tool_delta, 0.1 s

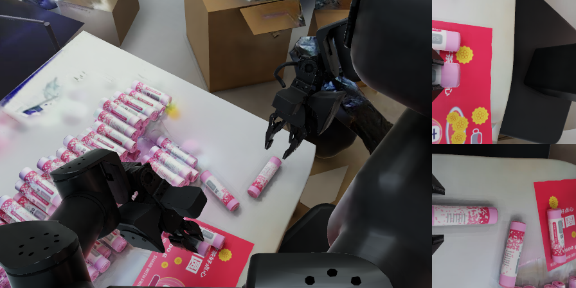R 146 876 532, -33 82 -47, -81 1 58, 39. L -46 872 303, 51 81 -28, -44 -3 -90, 18. Camera 954, 0 85 53, 100 0 0

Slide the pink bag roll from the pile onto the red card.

R498500505500500500499 L499501505500500500482
